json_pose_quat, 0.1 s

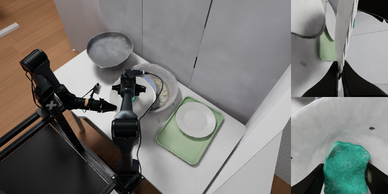R 283 -44 215, 24 29 -93, 63 -77 -8, 56. L 176 -39 185, 64 -72 -28, 3 -34 94, 5. Camera -173 -561 1198, 42 37 -83, 66 -75 0
{"right": {"position": [0.283, -0.044, 0.215], "rotation": [0.099, -0.928, -0.322, -0.162], "gripper": 0.056}, "left": {"position": [0.176, -0.039, 0.185], "rotation": [0.538, 0.772, 0.206, 0.270], "gripper": 0.005}}

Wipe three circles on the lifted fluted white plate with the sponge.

{"right": {"position": [0.257, -0.057, 0.206], "rotation": [0.108, -0.925, -0.321, -0.170], "gripper": 0.040}, "left": {"position": [0.180, -0.038, 0.189], "rotation": [0.541, 0.767, 0.206, 0.278], "gripper": 0.000}}
